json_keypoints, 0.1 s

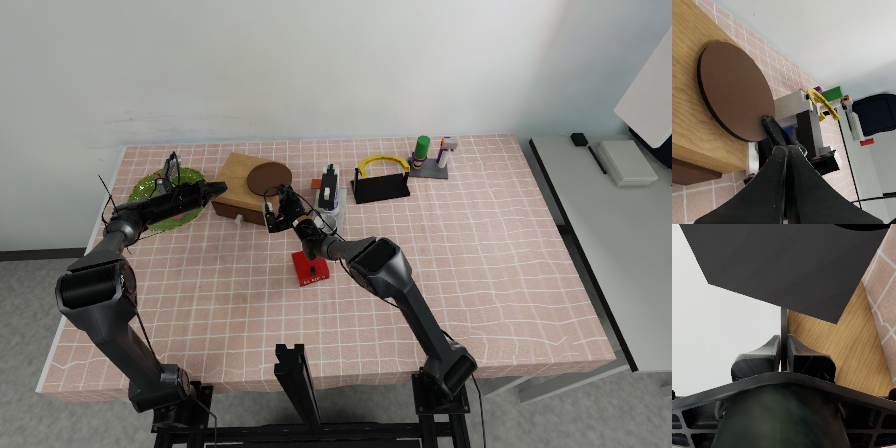R 523 73 113, 90 43 -6, -6 -2 -100, 6. L 459 209 212, 60 -74 -31, -19 -50 85, 0. Camera -158 -44 950, 55 -3 -83, -6 -100 0
{"right": {"points": [415.1, 21.3, 119.8, 524.1, 72.7, 125.8, 522.6, 72.3, 99.8]}, "left": {"points": [387.5, 298.2, 248.4, 457.3, 204.2, 220.2, 461.0, 214.2, 203.3]}}

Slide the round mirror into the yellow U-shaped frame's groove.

{"right": {"points": [410.3, 17.3, 153.9, 518.6, 69.7, 155.9, 517.5, 69.1, 135.9]}, "left": {"points": [385.6, 296.6, 249.3, 454.2, 201.4, 222.2, 458.1, 211.2, 205.1]}}
